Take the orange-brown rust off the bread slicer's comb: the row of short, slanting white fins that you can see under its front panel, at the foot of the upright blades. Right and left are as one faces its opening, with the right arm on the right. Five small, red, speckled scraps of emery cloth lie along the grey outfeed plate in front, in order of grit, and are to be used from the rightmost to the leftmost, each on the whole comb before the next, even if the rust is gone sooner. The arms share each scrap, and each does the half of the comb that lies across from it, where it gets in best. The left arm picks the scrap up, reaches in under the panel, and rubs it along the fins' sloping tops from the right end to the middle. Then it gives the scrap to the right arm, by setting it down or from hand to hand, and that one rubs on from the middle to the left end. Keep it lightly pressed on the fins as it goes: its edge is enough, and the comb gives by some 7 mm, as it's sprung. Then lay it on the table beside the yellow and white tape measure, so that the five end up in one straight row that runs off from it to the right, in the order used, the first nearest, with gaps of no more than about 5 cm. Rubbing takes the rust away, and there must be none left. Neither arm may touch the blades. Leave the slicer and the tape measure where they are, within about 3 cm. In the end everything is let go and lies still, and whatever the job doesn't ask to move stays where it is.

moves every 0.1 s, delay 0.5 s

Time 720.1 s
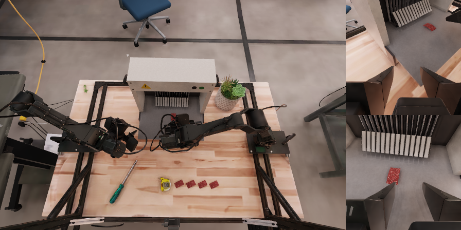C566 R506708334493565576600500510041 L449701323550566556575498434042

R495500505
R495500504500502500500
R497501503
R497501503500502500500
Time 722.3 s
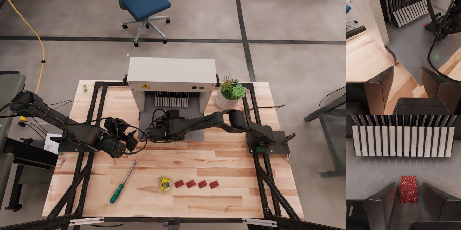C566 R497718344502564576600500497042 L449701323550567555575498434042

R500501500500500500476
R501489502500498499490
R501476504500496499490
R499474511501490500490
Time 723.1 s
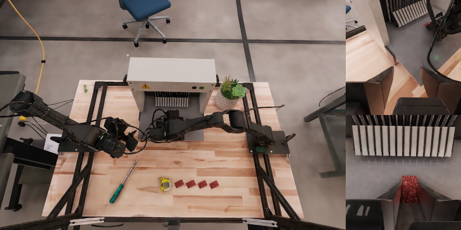C566 R497717345501565576600500498025 L449701323550567555575498434042

R499495504501496501490
hold
hold
R500498500
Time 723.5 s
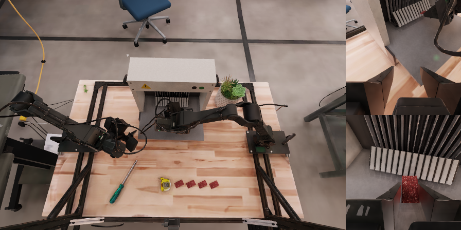C566 R496708351485563577598499520025 L449701323550567555575498434042

R500498501
hold
hold
R499506507
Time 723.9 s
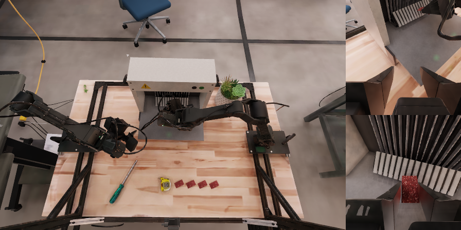C566 R496707353479562576596500527025 L449701323550567555575498434042

R498513512
R499515513
R500513510
R495506505
R491502502
R484500500500498499490
R479500500500497499490
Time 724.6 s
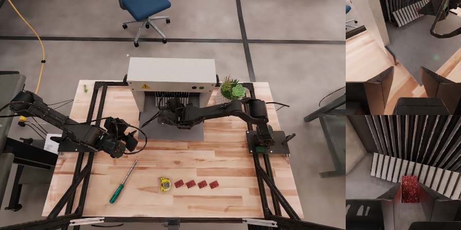C566 R495709356479561576596500527025 L449701323550567555575498434042

R477500501500496500490
R477500501500497500490
R477500501500497500490
R477500501500497500490
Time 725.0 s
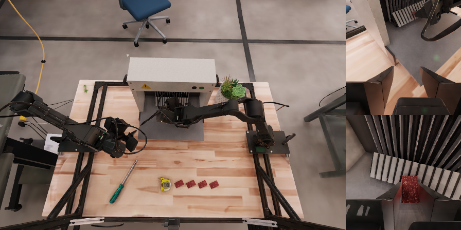C566 R493711358478561576596500527025 L449701323550567555575498434042

R477500500500497500490
R477500501500497500490
R482500500
R487501500500498499490
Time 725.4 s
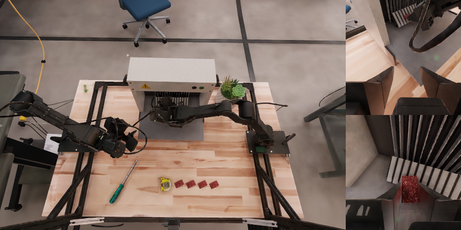C566 R485711358475561575595500531025 L449701323550567555575498434042

R494498498
R497493494
R501489482500496500490
R503484472500492500490
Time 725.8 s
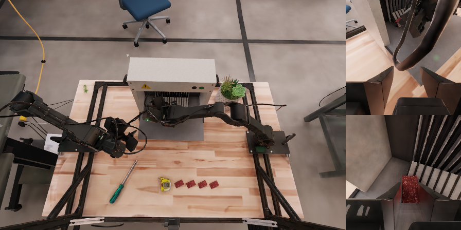C566 R475711358472561574594501535025 L449701323550567555575498434042

R503489479500493500490
R510496481500492499490
R520501478500490499490
R522502474500489499490
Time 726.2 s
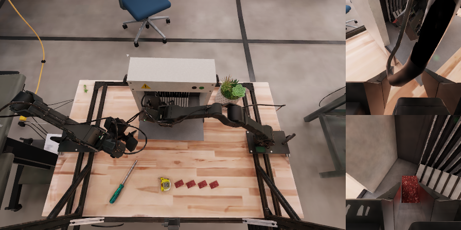C566 R472709356471561573593499537025 L449701323550567555575498434042

R522502474500488499490
R524503476500488500490
R525505475500488500490
R525504474500488499490
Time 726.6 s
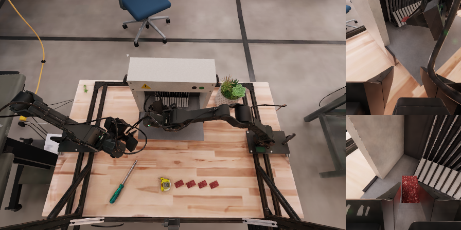C566 R475706347463562570588499547025 L449701323550567555575498434042

R526504474500488499490
R526504475500488500490
R525504475500487500490
R526503474500487499490
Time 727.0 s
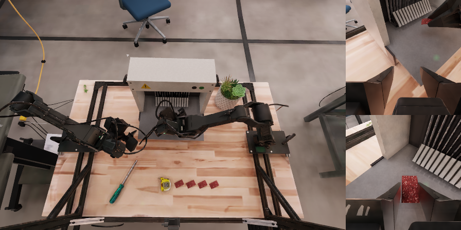C566 R485706336452562562579499561025 L449701323550567555575498434042

R526504475500488499490
R525504474500488499490
R526504474500488500490
R526504475500488500490
